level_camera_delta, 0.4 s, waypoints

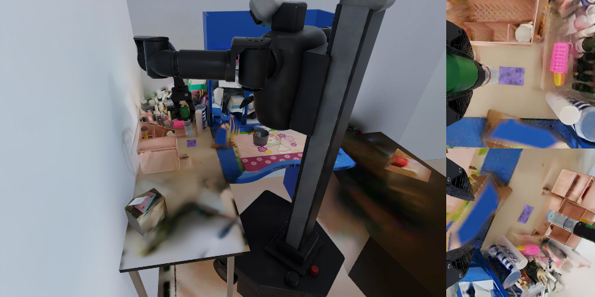R 105 621 1205, -81 58 5, -30 -48 83, 64. L -188 593 1105, 7 99 16, 98 -10 19, 42. Camera 795, 0 58 81, 100 0 0

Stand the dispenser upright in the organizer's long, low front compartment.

R501502498499500500501 L412496476482500508458
